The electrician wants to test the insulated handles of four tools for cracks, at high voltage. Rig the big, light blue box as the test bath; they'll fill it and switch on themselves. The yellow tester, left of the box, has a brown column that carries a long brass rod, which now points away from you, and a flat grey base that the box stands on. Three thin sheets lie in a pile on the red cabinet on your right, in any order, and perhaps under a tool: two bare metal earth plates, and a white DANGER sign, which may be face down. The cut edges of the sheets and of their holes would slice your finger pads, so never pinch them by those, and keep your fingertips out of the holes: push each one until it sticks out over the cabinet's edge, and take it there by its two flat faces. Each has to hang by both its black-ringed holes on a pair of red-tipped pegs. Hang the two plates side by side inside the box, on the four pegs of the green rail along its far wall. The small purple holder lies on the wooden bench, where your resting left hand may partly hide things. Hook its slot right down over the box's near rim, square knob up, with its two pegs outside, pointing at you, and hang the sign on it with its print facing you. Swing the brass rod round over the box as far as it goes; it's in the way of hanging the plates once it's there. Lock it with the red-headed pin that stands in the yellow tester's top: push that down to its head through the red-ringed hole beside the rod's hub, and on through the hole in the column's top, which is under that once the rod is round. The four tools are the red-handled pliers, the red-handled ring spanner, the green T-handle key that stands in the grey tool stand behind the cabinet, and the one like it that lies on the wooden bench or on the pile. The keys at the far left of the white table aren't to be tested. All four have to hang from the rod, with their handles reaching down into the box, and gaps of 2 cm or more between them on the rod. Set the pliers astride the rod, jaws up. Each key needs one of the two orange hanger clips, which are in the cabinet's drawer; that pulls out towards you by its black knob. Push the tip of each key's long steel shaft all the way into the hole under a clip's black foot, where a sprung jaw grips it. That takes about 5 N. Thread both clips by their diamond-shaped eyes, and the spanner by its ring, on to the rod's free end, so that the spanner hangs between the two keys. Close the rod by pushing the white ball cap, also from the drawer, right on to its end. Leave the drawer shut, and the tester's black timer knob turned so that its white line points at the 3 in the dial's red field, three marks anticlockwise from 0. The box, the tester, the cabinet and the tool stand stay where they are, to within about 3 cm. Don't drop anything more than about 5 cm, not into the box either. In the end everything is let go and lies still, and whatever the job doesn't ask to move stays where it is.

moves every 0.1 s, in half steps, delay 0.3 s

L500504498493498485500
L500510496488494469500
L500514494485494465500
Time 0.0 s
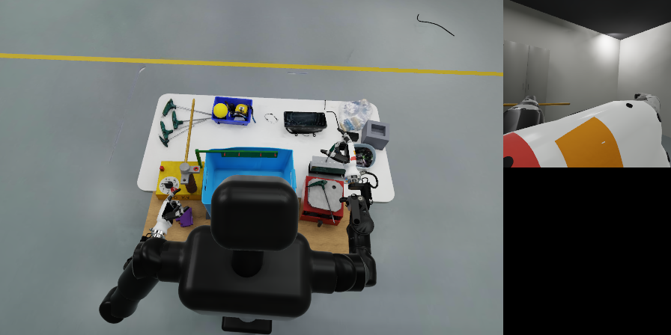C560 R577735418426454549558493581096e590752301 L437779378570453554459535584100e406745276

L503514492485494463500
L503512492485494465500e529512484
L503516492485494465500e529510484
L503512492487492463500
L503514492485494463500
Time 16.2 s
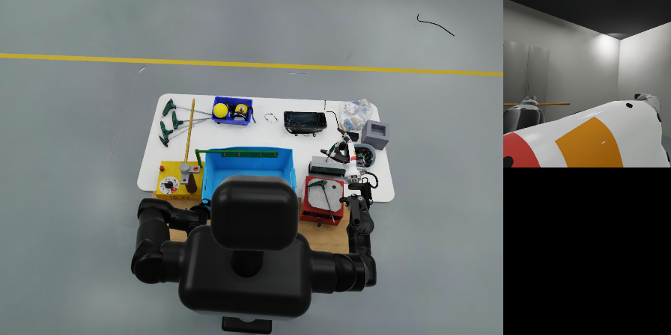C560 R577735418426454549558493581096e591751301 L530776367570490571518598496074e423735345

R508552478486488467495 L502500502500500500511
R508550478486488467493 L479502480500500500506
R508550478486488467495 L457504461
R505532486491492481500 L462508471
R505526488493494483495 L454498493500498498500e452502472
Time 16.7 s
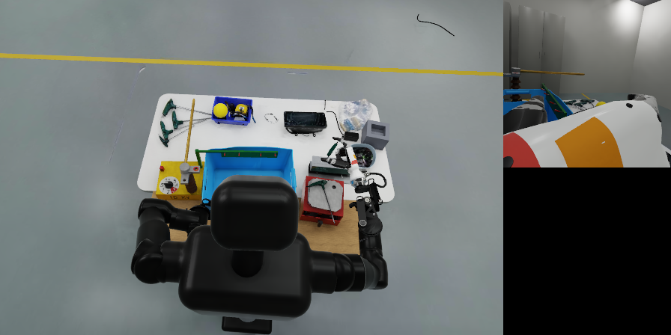C560 R577745413413479544547488588086e598747298 L530775366570489571519598496088e423735345

R503532484493490479495 L438488497e432492467
R503532484491490479500 L426496495500498498500
R505532486491492479495 L426490501
R503530486492492477495 L423488504502498498500
R503530486492492477500 L421484506504498496500
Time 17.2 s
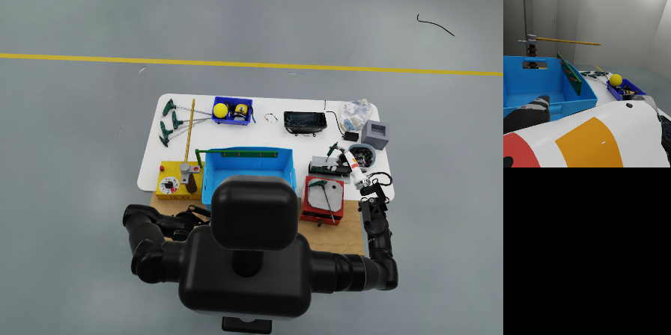C560 R578755409407501537536486592078e603742297 L519774361570487570521598497088e411734339

R503518492495494486500 L445494506e452476468
R501518492495494488495 L445492506502496500500e456474467
R501526488493492481495 L436488499
R503530486491490479500 L424486502502498500500
R503518492495494486500 L445492506
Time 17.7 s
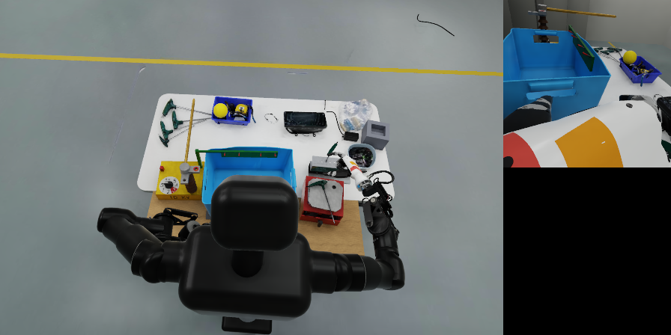C560 R579762406407519530528487595071e606739297 L503769361569482570525597500088e397726333

R503518492497494486495 L445492506502496502500
R503526488493492481495 L438484503
R503528488491492479500 L423484504500494502500
R503518492495496486500 L445490506
R501518492495494486495 L448490504
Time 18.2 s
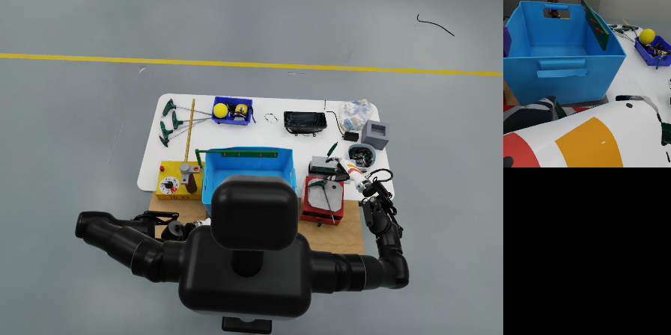C560 R579769403409535522520489597064e608736297 L489765361569480570527596502089e387715325

R503528488493492481495 L437482505502496502500
R503530486493490479500 L423482508502492504500
R501518492495494488500 L450490504500494504500
R501516492495494488494 L447492506500494504500
R503526488493492479494 L437486505502494502500
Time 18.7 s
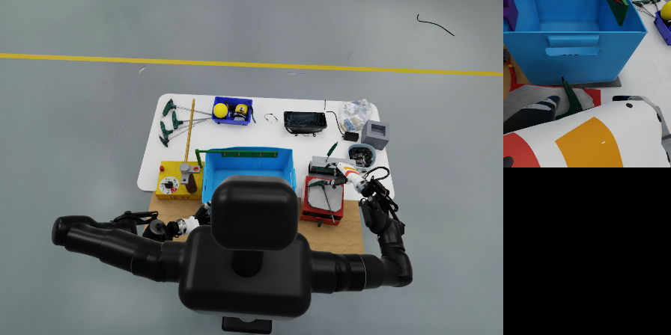C560 R580776400415550514512492599058e610733298 L475761362566480572526596503089e381702317

R503530486492492477500 L421488510502492506500
R501516492495494488500 L447494506500494506500
L447494508502494506500
L435490509502494506500
L421492512501492508500
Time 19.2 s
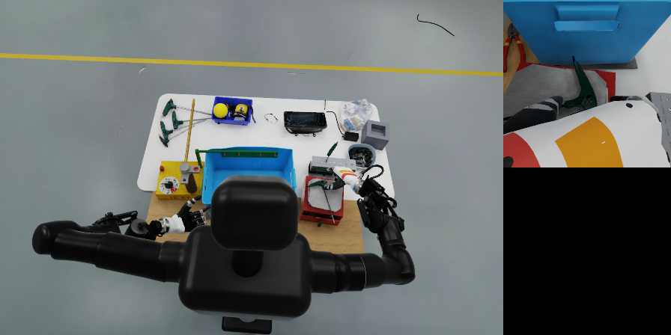C560 R580782397422563506505497600052e611732300 L461757364564480575524597505089e379691309

L447494508502494506500
L447496508501492508500
L435494507501492508500
L427494511501492508500
L447496508502494506500
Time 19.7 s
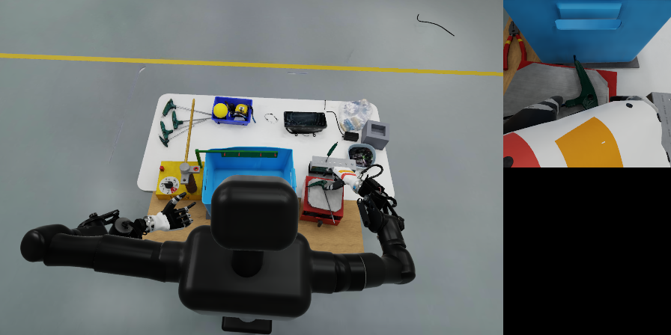C560 R580782397423563505504497600052e611731300 L447755366561482577520598507089e379683303

L458498505502494506500
L460498503502494506500
L462496505502496504500
L468496506500496504500
L474498504
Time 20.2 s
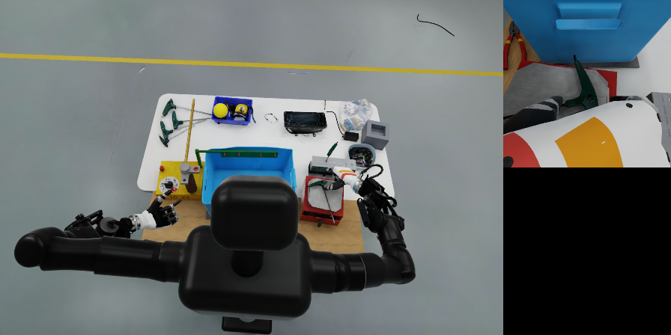C560 R580782397423563505504497600052e611731300 L434754367558484580515598509089e380678300

L478498502
L482498505502498502500
L484498503
L484498503
L484500503500496502500
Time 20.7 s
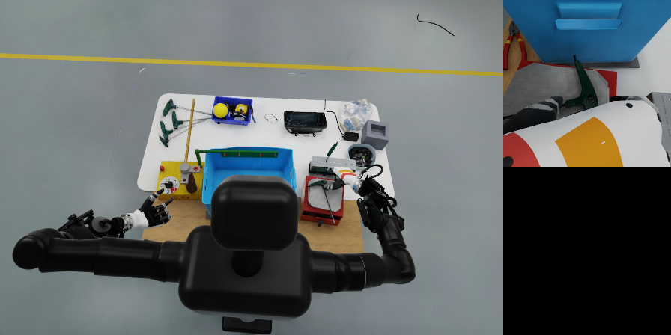C560 R580782397423563505504497600052e611731300 L428753368557485581512599510089e381676298

L486500501
L490500499
L494500500
hold
hold
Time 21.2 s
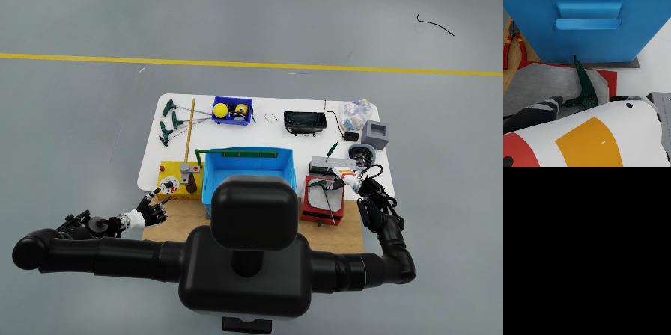C560 R580782397423563505504497600052e611731300 L425753369556485582511599511089e381675298

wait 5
R480516503
R464528505
R466522503
R480508503
R488504503
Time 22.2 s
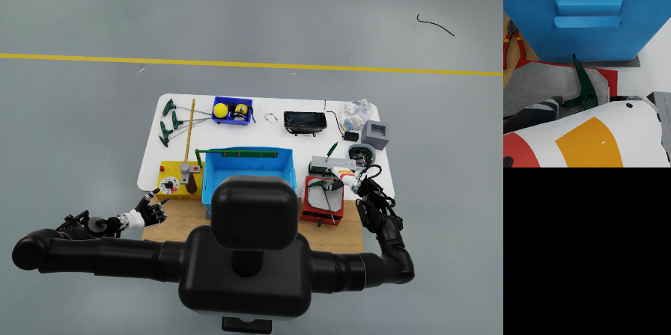C560 R578784398423564505504497600052e610732300 L425753369555485582511599510089e381675298

R490504501500500500484
R494504502500500500484
R494502502502500500483
R494502502502500500488
R494504500500500500475
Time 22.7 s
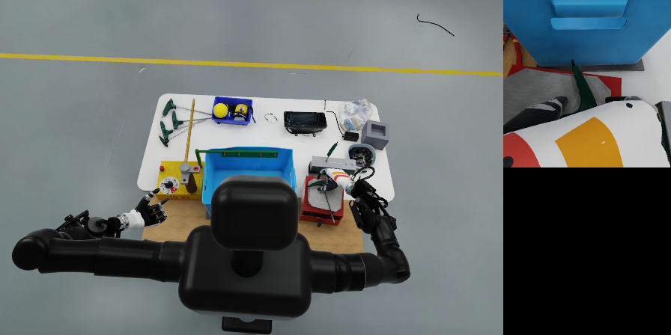C560 R575787398423564505504498600038e609735301 L425753369555485582511599510089e381675298

R494504500500502502480
R496504500500502502490
R496504500500500500490
R496502500500500500490
R496502500
